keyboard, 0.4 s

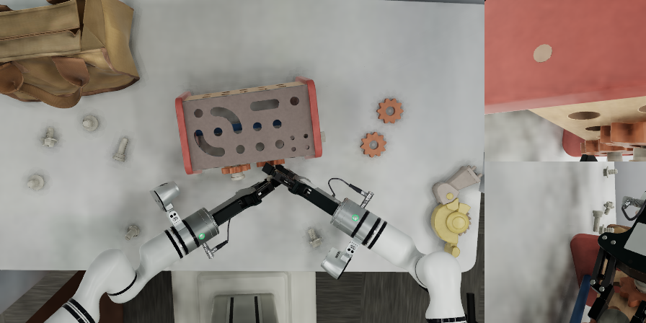R 64 768 -116, -80 37 48, -36 -93 12, 61. L 55 768 -140, 82 36 44, 33 -93 16, 25. Camera 858, 0 99 -13, 100 0 0

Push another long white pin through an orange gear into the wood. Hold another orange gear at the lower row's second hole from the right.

R> d21 r9 s12 L> a1 w4 x12
